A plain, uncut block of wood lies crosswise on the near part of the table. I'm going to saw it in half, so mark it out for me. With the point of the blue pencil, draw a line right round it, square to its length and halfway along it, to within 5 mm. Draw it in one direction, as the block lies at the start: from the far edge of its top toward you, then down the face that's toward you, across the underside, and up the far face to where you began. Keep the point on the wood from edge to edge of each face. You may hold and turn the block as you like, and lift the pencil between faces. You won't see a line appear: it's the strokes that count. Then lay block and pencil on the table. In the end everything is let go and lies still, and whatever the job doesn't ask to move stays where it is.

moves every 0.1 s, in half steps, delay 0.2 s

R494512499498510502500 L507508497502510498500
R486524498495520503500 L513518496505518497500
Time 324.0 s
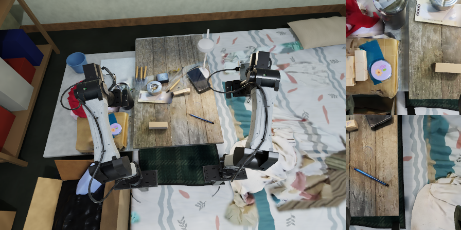C562 R564674369496590544600500507098 L430676360497591542600500508098

R473548504490548511488 L533538499509544495493
R466560509488572514488 L550546502515564492493
R462574510485596518485 L566556502518586489490
R463584515483610518490 L574562503520598487493
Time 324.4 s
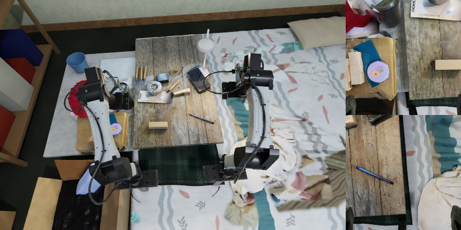C562 R559681369497592539600504498090 L432682360502591541600499498093

R465590517483618518486 L582570508520606485491
R463588515483622518490 L585576511523610481494
R460582512485624518484 L589576511523610481490
R454582513487624520488 L592576508525612480493
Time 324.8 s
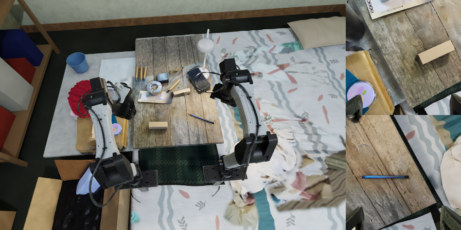C562 R551693370504596527591508459073 L440694360523589539592493461082

R452584513487622520478 L588570505529610480487
R452588511487618520483 L586570505532608478490
R448596510485614520488 L580578504530602478494
R446604506485610520495 L576584503530596478500
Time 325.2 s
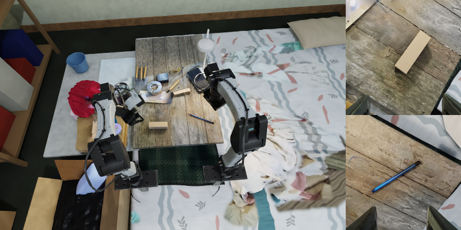C562 R542709372507599511548506412044 L452711361550584521554489417065

R455608503485592516500 L560584503527576480500
R466606499488574512500 L546580501523556483500
R481580495491548507500 L531556499516534486500
R489556492493528503500 L523536497512520488500
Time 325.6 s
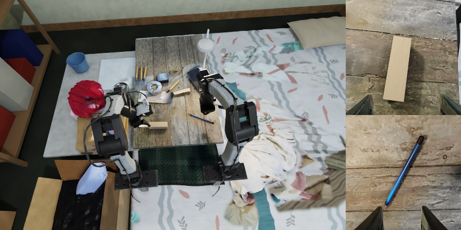C562 R534727374501600502500502400037 L462728362561579502513493401062

R495518503502516502500 L514508504512510490500
R500498512506508501500 L509492509511504494500
R502494510506506499500 L509488509509502493500
R502494510504504499500 L509488509507502493500
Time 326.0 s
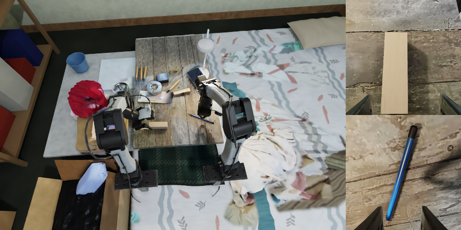C562 R533735374499600499486499401037 L463734361563578500503497400062

R501494508 L509488507507502493500
R501494508 L509488507507502493500
R503494509 L509488507507502493500
R503494509 L509488507507502493500
R501494508 L509488507507502493500
R501494508 L507488507505502493500
R503494509 L505490505505502495500
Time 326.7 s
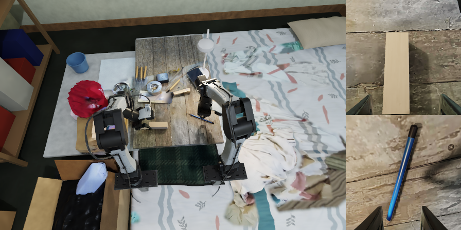C562 R533735374499600499485499401037 L463734362563578500503498400062

R503494509 L503492505
R501494508 L501492504
R501494508 L501494504
R503494509 L501494504
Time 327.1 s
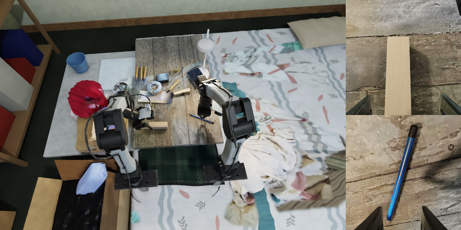C562 R533735374499600499485499401037 L464734362564577501502500400062

R503494509 L501494504
R501494508 L501494504
R501494508 L501494504
R503494509 L501494504
R503494509 L499494504
R501494508 L499494504
R501494508 L499496504
R503494509 L499496504
R503494509 L499496504
R501494508 L499496504
R501494508 L499496504
R501494508 L499496504
R503494509
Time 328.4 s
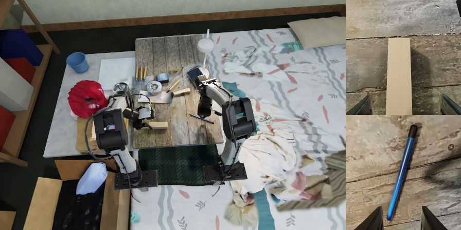C562 R533735374499600499485499401037 L464733362565576501502501400062

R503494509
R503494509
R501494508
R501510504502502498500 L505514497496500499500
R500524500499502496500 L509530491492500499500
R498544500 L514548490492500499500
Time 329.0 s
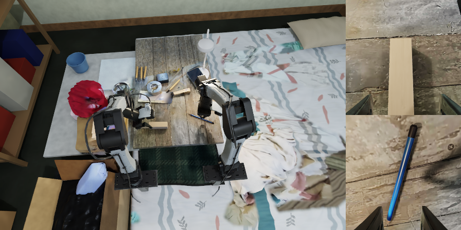C562 R533735374499600499484499401037 L464733363565576502502501400062

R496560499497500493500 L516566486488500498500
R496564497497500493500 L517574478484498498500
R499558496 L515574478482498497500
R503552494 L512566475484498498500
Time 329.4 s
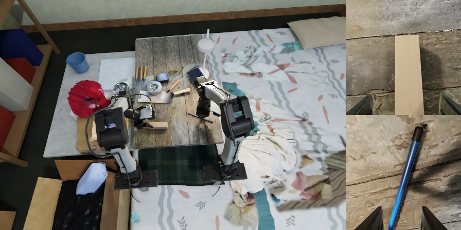C562 R531740376499600501484501401037 L465738365565576504501505400062

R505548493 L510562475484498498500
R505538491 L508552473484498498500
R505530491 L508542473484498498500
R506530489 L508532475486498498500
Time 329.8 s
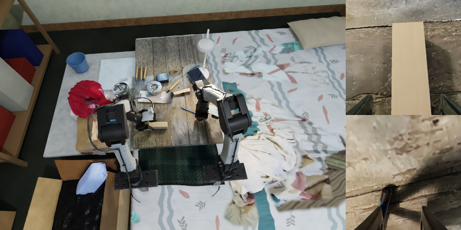C562 R531747376499600501484501401036 L466746365565576504501504400062

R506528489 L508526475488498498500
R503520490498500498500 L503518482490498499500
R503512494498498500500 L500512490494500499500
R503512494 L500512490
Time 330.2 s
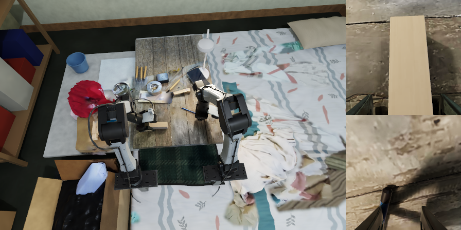C562 R531747376499600502483502401036 L466747365565576503501504400062

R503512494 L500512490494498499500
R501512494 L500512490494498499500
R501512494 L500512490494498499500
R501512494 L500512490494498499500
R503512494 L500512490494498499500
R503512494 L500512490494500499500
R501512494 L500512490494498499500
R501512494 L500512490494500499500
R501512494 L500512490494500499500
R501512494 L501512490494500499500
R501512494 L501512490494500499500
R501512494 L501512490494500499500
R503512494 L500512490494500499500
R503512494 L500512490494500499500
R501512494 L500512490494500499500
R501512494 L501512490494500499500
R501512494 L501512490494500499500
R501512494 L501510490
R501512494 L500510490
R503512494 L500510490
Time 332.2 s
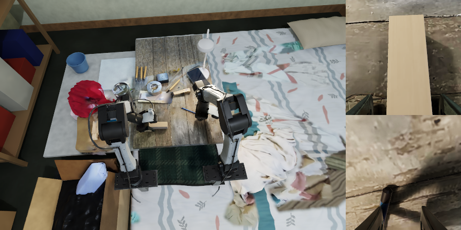C562 R531747376499600502483502401036 L466748365565576503501503400062

R503512494 L501510490
R501512494 L501510490
R501512494 L501510490
R501512494 L501508490
R500486502502498500500 L500508490
R497462510506498501500 L497506491
R478446523504494501500 L493504493496498501500
R460432536502492500500 L491502495
R434446565506486501500 L486496496
R420480573504484501500 L482492497500498502500
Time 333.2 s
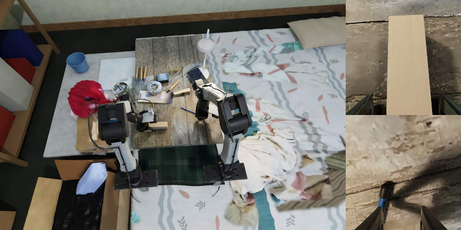C562 R530743377499600500484500401036 L466748365565576503501503400062

R437526555500488500500 L483490504
R458548538500490500500 L485488504
R484560512498496498500 L487488504
R495562495496496497500 L487490504
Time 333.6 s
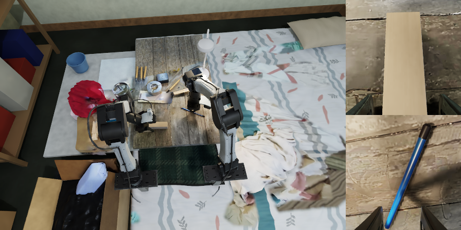C562 R520739386499600502492502400036 L464747364565576502501502400062

R500550486494496497500 L489492504
R505544481492498497500 L491492505
R502528488494498497500 L498494502500498502500
R501518490 L503496496
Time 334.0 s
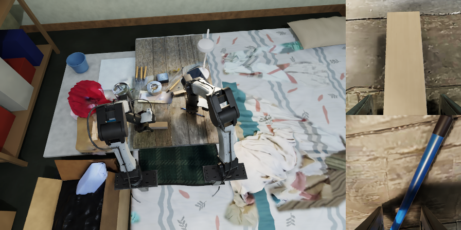C562 R518748387499600501492501400036 L464747364565576502501502400062

R500508498498498500500 L503496496
R501496504502500500500 L501496496
R501496504 L499496496
R501498504 L499496496
R499498504 L499498496
R499498504 L499498496
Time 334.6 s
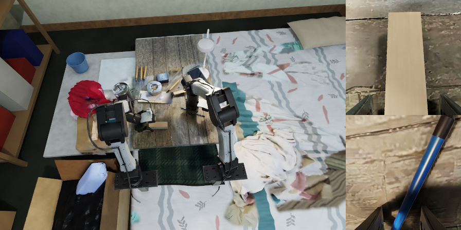C562 R518749387499600501492501400036 L464747364565576502502502400062

R499498504 L499498496
R499498504 L499498496
R499498504 L499498496
R499498504 L499498494
R499498504 L499500494
R499498504
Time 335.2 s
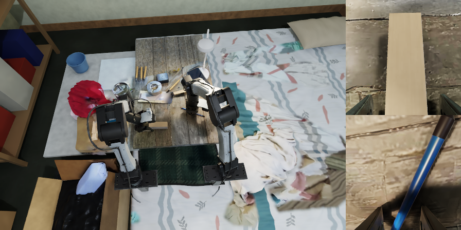C562 R518749387499600501492501400036 L464746364565576503502502400062

R498498502
hold
hold
hold
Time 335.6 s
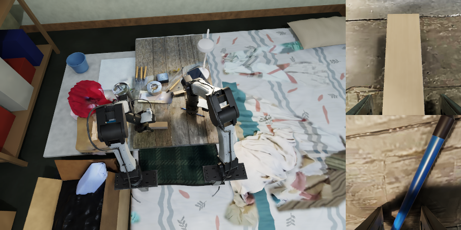C562 R518749387499600501492501400036 L464746364565576503503501400062

hold
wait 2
R502506498
R503512496498500500500
R505512493496500497464 L500500502500502500460
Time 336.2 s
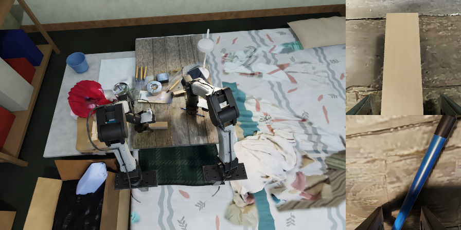C562 R518749387499600501492501400036 L464746363565576503503501400062

R503512492496498497464 L500500500500502500460
R503512492496498497489 L500500502500500500460
R505512493496500497493 L499500504500500500469
R505512493496500497493 L499500504500500500469
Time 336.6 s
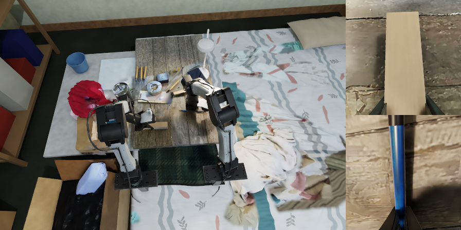C562 R518749387499600502492502400008 L464746363565576503503501400031

R505512493496500497493 L499500504500500500469
R505512493
R505512493
R505512491
R505512493
R505512491
R503512490
R503512490
R505512491
R505512491
R505512491
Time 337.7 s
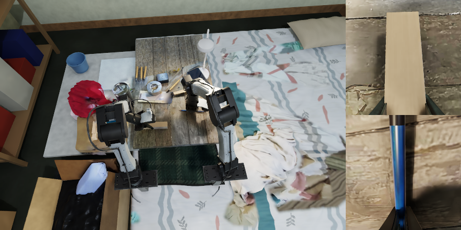C562 R518749388499600502493502400008 L463746364564576503502502400031

R505512491
R505512491
R505512491
R505512491
R505512493
R497490491498492500493 L503482505504502499490
R491468491502484502493 L504462511509502497490
R485458478503462505493 L506446511513502496490
R479446462505442507493 L510434512519504497490
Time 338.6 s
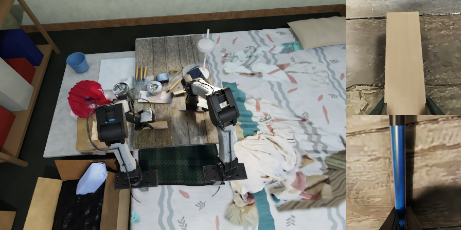C562 R518749387499600502494502400008 L463746364564576502502501400031

R472430457512420512493 L513430508523504493490
R468420461520404517493 L515434506524504491490
R467422465526394518493 L517446494520504489490
R467426465530390519493 L517458484514502488490
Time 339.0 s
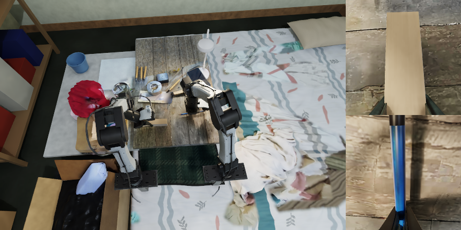C562 R517745381497600502521503402008 L464739365565576506502506400031

R467432467534388517493 L513466478512502488490
R469434467536388516493 L512472474510500487490
R471434467540388514493 L512476475510500487490
R470434469545388513493 L509476479510500487490
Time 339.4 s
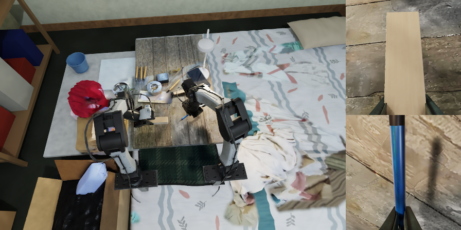C562 R514737376486598511566518427008 L465734365567573510502512401031

R470434471551390512493 L509480481510500487490
R472434471553392510493 L509482479510500485490
R474434472558394507493 L510484477508500485490
R474434474562398505493 L509484479508500485490
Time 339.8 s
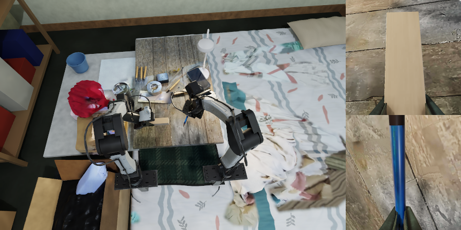C562 R512730372472594521591533475008 L466732362570570512503513401031

R475434476566400504493 L511486479510500487490
R478434474568404502493 L511486479510498487490
R476434472573406499493 L511486481512498488490
R480434473575410497493 L511486483512500486490
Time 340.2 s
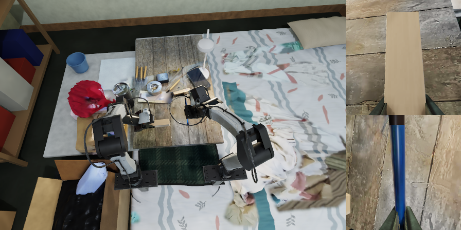C562 R510723369460586531591534524008 L467732360574567512505513401031

R478434472580414496493 L512486486512500486490
R476434470582416494493 L512486486514500486490
R473436464584418492493 L514484488516502488490
R473436462584420491493 L516482488516504488490
